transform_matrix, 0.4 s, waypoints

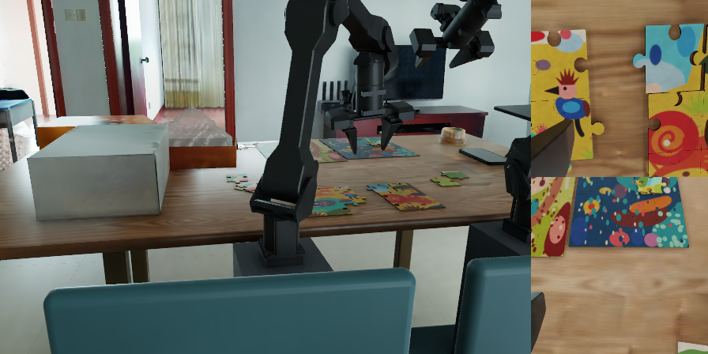R 352 -225 285, 75 2 -66, 1 -100 -2, 85. L 271 -33 110, 12 -11 -99, -5 -99 11, 62. Camera -637 382 333, 94 -19 -29, -19 -98 0
right matrix: 0.656 0.006 0.755 0.352 -0.014 -1.000 0.021 -0.225 0.755 -0.024 -0.656 0.285; gripper: 0.085
left matrix: 0.991 -0.046 0.123 0.271 -0.032 -0.993 -0.110 -0.033 0.127 0.105 -0.986 0.110; gripper: 0.062

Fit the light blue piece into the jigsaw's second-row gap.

right matrix: 0.654 0.007 0.757 0.352 -0.013 -1.000 0.021 -0.225 0.757 -0.023 -0.653 0.285
left matrix: 0.992 -0.047 0.120 0.270 -0.034 -0.993 -0.111 -0.030 0.125 0.106 -0.987 0.112
